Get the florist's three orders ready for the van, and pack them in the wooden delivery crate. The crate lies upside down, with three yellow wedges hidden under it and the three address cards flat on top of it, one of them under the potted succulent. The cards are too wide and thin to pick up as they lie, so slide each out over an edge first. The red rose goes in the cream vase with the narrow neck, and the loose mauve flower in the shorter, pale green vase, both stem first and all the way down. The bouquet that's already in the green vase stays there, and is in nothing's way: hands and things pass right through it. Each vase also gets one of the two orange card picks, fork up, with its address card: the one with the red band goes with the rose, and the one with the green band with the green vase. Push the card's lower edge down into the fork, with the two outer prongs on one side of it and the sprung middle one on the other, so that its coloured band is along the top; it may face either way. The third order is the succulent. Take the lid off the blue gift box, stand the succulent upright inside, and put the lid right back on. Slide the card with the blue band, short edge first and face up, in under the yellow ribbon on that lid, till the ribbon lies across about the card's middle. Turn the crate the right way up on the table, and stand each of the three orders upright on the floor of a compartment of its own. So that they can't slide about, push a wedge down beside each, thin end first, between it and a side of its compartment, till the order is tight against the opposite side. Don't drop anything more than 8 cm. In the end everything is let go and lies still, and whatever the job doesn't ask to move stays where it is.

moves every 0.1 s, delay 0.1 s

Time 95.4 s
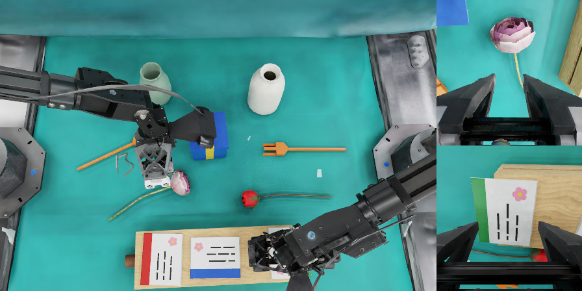C571 R539684258511599500401511496070 L476689299507597475515474405030

L498515493499494501500
L498514495500497502500
L499509497
L500506498
L499503498
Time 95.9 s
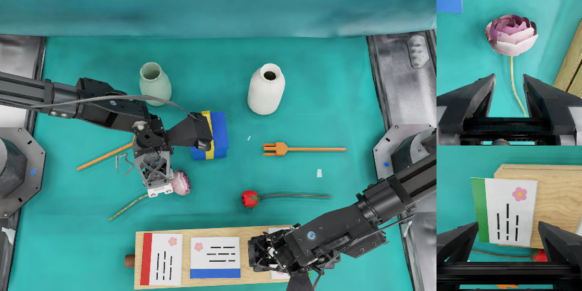C571 R539684258511599500401511496070 L475694296507596474524473407030

L499503499
L499502499
L499503499
L500502500
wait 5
L501510496
L503520493
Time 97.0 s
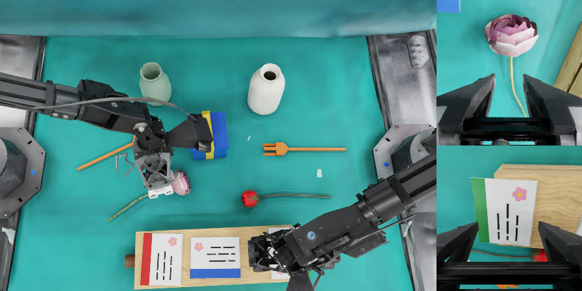C571 R539684258511599500401511496070 L475695296507596474525473407030

L503523492
L502520493
L502514496
L500510497
L500506499
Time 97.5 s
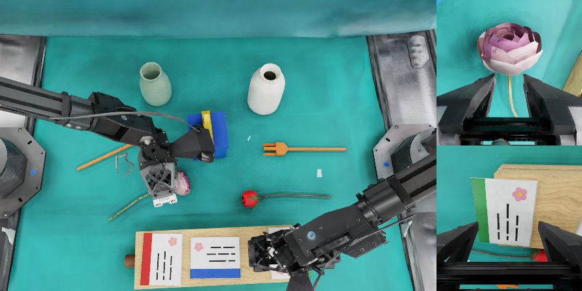C571 R539684258511599500401511496070 L476704293507596474526474407030

L500503499
hold
hold
hold
R500500500500500500460 L499500499499500499470
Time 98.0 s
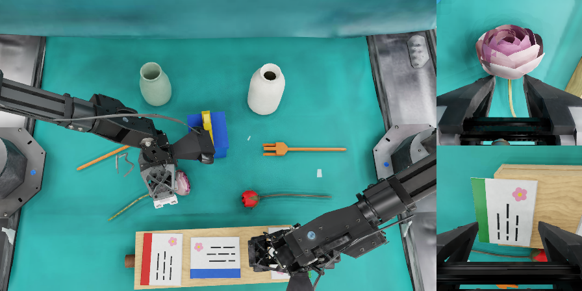C571 R539684258511599500401511496070 L476705293507596474526474407030

R500500500500500500460 L501499500499500499470
R499500501500500500471 L500499500500500500484
R500500501500500500490
hold
hold
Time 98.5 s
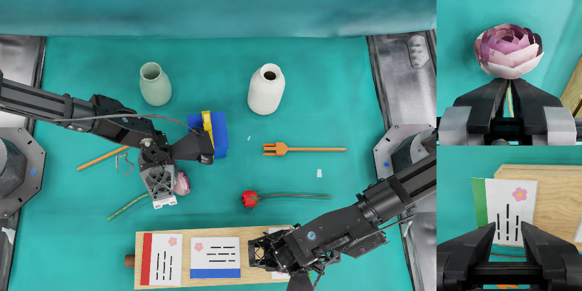C571 R539684258511599500401511496029 L476705293507596474525473407001

hold
hold
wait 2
R496496516497518499500
R494493532493535497500
R492494546491546495500 L501486504
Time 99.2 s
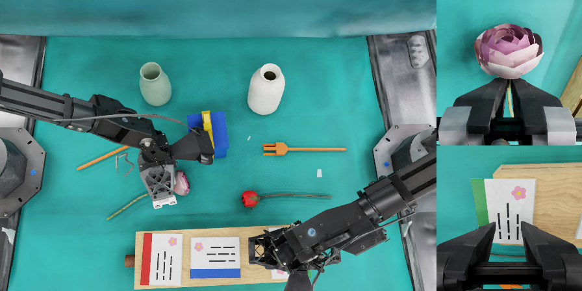C571 R538682259511599497401511507029 L475705293507596474526473407001

R492497549491549494500 L501473508500499499500
R494503545491549492500 L502460515502498493500
R495508542491548491500 L504454523504496487500
R495514541491547489500 L501450531508495479500
R495517542491546488500 L498449535511494473500
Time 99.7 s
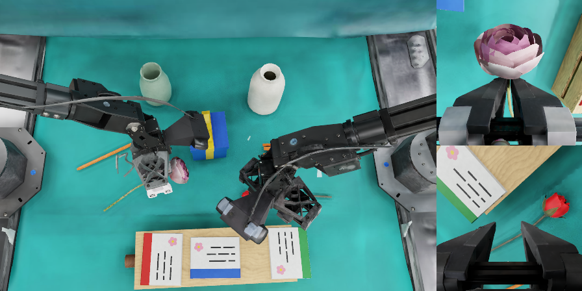C571 R534682280509596475433524570029 L475691298516596477525474407001

R497523537491541487500 L498449539513493470500
R498527531492536487500 L497450541515492470500
R501527516494524490500 L497451544516492470500
R503525505496513493500 L496453545517492471500
R504521498498505495500 L496454547518491472500
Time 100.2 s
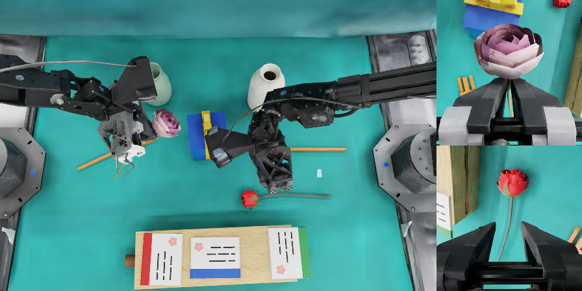C571 R531689294505592461481539590029 L474667314558581501525483405001

R504517496499502497500 L496455548519490473500
R505512497499501497500 L496458551521490475500
R505510497499501497500 L495461553522489477500
R505508497 L495464556522488479500
R505508497 L495466557523488481500
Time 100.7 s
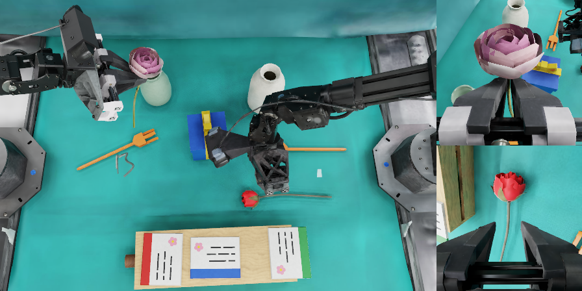C571 R531692294504592460485540590029 L472646336582547532536499407001

R505507497 L495475555521489485500
R505508498 L495483552519489488500
R504505498 L498499536513493494500
R503503498 L500511522507496497500
R501501498 L502515509503499500500
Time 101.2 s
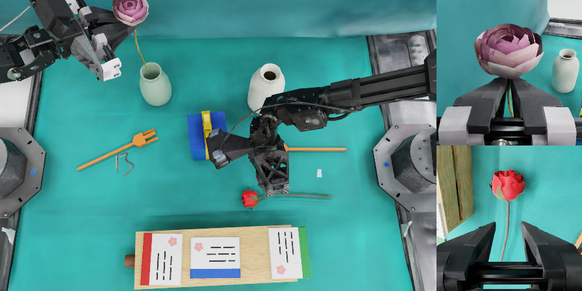C571 R532694293506591460486541590029 L469636356583518553551515415001

R501502500 L501516505
L501512504
L501509504
L501508504
L500507503
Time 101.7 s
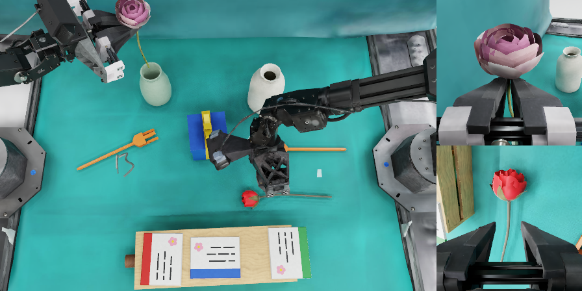C571 R532694293507591460486541590029 L469638357583517553551517415001

L500507504
L501506503
L500505502
L500503501
hold
